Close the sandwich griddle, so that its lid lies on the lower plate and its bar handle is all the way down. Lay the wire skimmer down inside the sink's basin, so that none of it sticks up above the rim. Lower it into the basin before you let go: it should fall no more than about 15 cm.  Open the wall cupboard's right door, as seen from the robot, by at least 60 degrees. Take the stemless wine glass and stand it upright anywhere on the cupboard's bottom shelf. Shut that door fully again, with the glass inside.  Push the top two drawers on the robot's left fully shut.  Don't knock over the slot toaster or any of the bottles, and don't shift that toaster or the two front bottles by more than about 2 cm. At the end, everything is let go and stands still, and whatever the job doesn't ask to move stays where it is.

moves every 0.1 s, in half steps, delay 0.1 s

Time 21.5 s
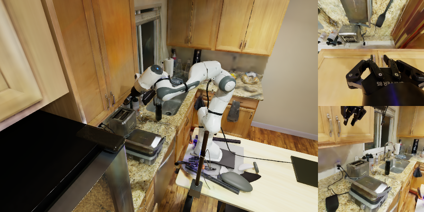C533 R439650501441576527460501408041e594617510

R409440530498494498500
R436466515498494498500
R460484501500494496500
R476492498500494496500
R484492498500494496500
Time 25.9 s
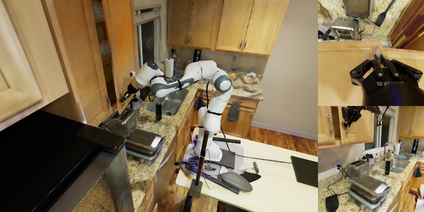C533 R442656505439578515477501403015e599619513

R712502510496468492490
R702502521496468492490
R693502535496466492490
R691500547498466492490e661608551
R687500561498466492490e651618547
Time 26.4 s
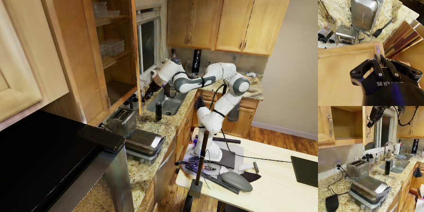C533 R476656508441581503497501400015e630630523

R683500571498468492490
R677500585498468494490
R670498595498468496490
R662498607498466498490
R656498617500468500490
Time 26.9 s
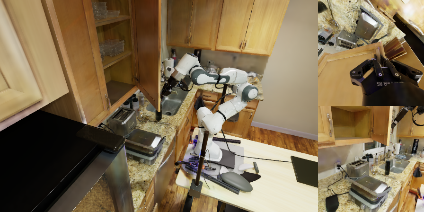C533 R506656522445583490517499401015e650651532

R646498629500468502490
R640498636502470502490
R631498648502472500490e536570495
R625498658504472500490e522544488
R611498664504474498490
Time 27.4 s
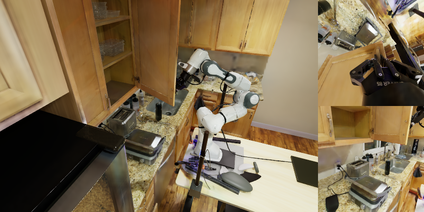C533 R528656543447581476538498408015e659670538

R603498670506476496490
R585498657506480494490
R569496647506482494490e482460506
R552496621506486494490e480452504
R540496603506488492490
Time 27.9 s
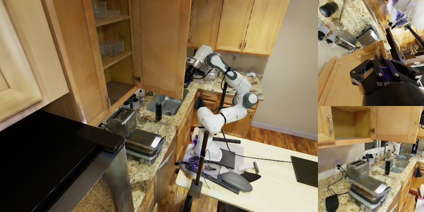C533 R542657566448579468552499414015e660674541

R529496575508494490490
R521496554508498490490
R515496542508502490490
R513496536508504490490
R513496534508504490490
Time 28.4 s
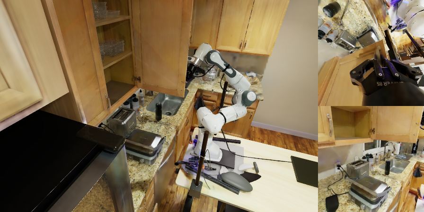C533 R544657571450580466555499417015e658672543

R513496534506504492490
R513496534506504492490
R513496534506504492490
R513496534506504492490
R513496534506504492516
R513496534506504492516
R513496534506504492516
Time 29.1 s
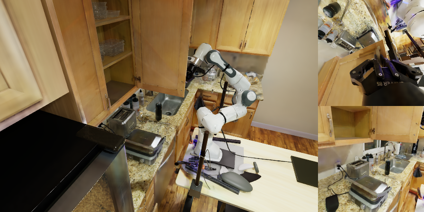C533 R544658572451581467555499416023e658671543

R514488526506502494507
R516480520506502498500
R516478516
R512482510
R510488502
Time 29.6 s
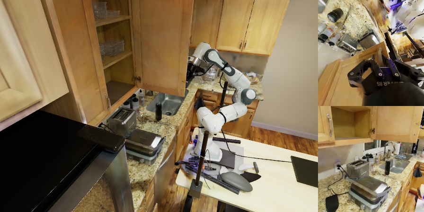C533 R545657576453583469554499416030e657668542

R506496494
R502500492
R498502492
R512482496
R526460502498502500500
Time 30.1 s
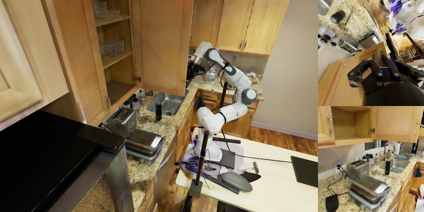C533 R546656576453583471553500415030e657667540

R554434487500518494500
R576416473502534488500
R575428439504554482500
R564446413504568478500
R534474395502574478500
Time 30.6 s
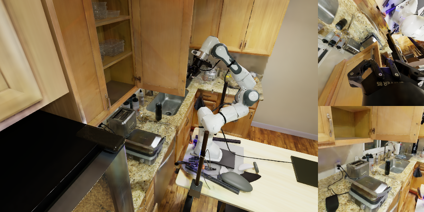C533 R558643570453586482537500407030e658663529

R506496384500578480500
R474514386496578486506e503488346
R450522389496578494506e494494356
R424530403498578502507
R409538412500576506500
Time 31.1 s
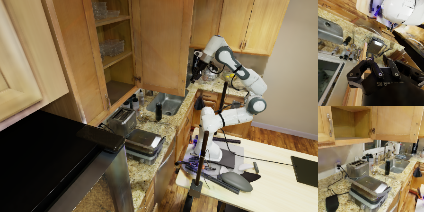C533 R555643548460592503493500400037e659659503

R395552430502574510500
R389562442502572514500
R383578464504570518512
R380588478506568520512
R382598496508564522518
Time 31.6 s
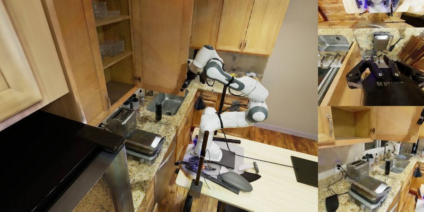C533 R534654536462590522453502412049e653657484

R384604508510562522509
R388610520512560520517
R389614528512556520509
R395618538512554518517
R397620546512552516509
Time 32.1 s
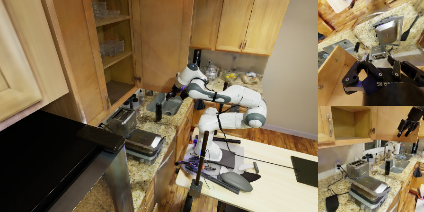C533 R513675539466585541426503433069e642652472

R403624554510550514516
R405626558508546514509
R409628564506544512507
R413632567506542512500
R417632571504540510500
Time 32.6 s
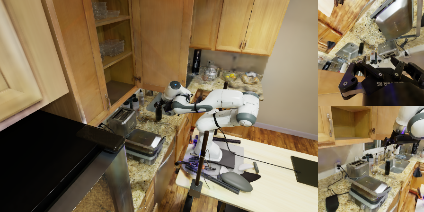C533 R498700551477581555410504456086e620640465

R419632573504538510500
R425628577502534508500
R423624575502532508500
R425616573500528508500
R427612571498526510500
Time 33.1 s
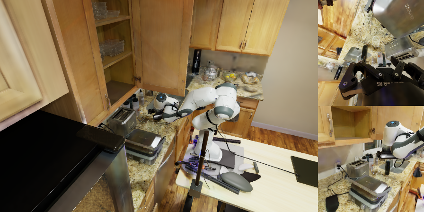C533 R488726566489579560403505477086e585630468

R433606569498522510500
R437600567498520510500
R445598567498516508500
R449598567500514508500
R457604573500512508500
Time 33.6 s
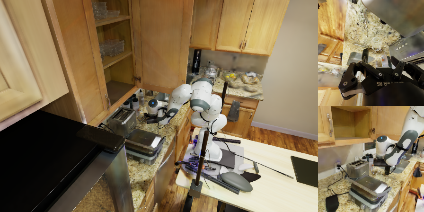C533 R481747580495581558401503489086e556629482

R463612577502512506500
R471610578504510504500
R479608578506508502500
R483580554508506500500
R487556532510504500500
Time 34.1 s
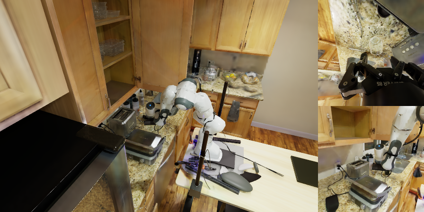C533 R477764593496583555400500494086e538636494

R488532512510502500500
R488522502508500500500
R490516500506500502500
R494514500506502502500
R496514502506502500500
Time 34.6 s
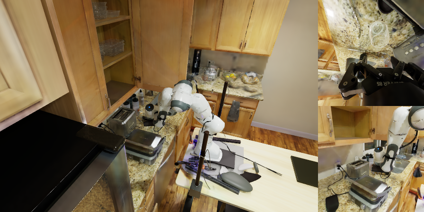C533 R475767594496582557400500494086e533640495

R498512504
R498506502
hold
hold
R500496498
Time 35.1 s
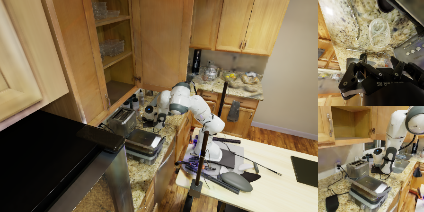C533 R475769595497581559400501495086e531643493

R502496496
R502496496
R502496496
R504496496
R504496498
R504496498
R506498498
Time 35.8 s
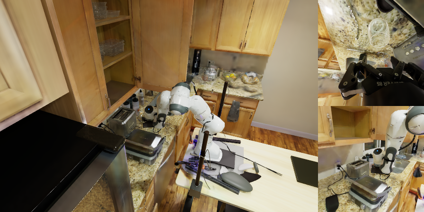C533 R475769595497581559400500494086e531643493

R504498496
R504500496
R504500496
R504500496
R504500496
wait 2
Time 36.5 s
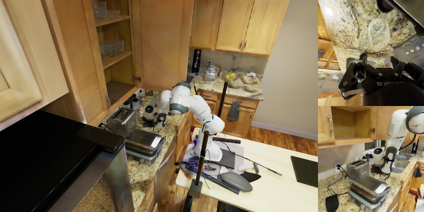C533 R475769594497581559400500495086e531642493

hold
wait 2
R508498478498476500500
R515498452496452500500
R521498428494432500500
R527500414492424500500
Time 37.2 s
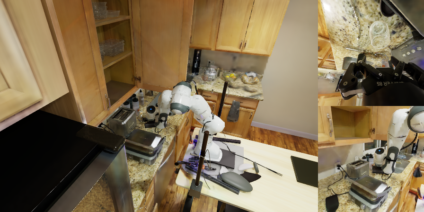C533 R476768590488581557402501478086e533640493

R523512418490422500500
R517522426490424500500
R503532458492446500500
R490540490496468500500
R480542508498484502500
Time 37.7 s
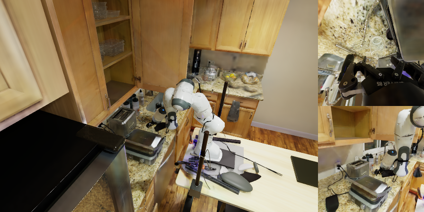C533 R480772579470584545418501443085e535638497

R474542516500490502500
R472544522502492502500
R472548524502494502500
R474550526502494502500
R474552526e446556523
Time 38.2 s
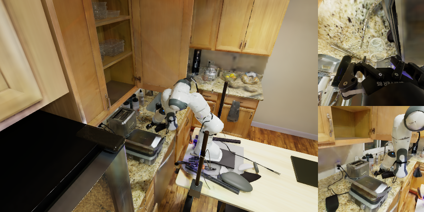C533 R478777581468584543420500440085e530641501

R474552526e450554525
R474550526
R478540522
R482530518
R484522512
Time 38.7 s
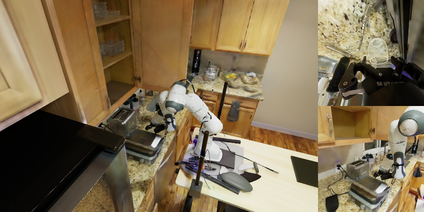C533 R476782583469585543420501440085e525646504

R486518508
R486516506
R490516508
R494512508
R496508506
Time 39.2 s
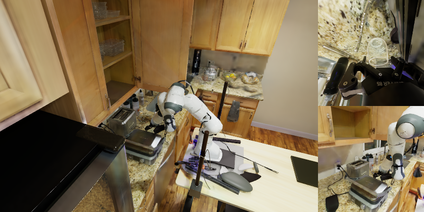C533 R474784584467584543421500439085e523649505

hold
hold
R500496496
R500496496
R502496496
